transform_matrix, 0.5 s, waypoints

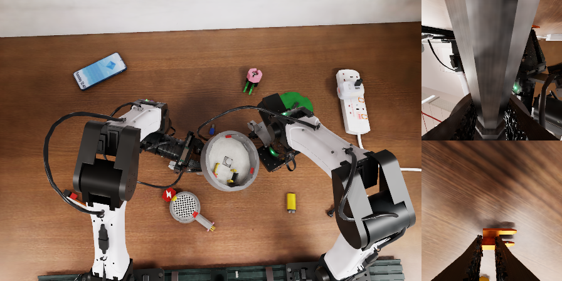R 296 -148 23, -3 0 -100, 49 -87 -1, 12. L 272 15 105, -37 -92 -16, 93 -37 0, 30. Camera 33 24 906, 35 0 -94, -4 -100 -1
right matrix: 0.871 0.491 -0.029 0.296 0.491 -0.871 -0.001 -0.148 -0.025 -0.014 -1.000 0.023; gripper: 0.012
left matrix: 0.060 0.929 -0.366 0.272 0.146 -0.371 -0.917 0.015 -0.987 0.001 -0.158 0.105; gripper: 0.030

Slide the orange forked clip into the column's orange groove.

right matrix: 0.987 0.160 0.015 0.325 0.157 -0.978 0.136 -0.158 0.037 -0.132 -0.991 0.132; gripper: 0.000
left matrix: 0.060 0.929 -0.366 0.272 0.146 -0.371 -0.917 0.015 -0.987 0.002 -0.158 0.105; gripper: 0.016
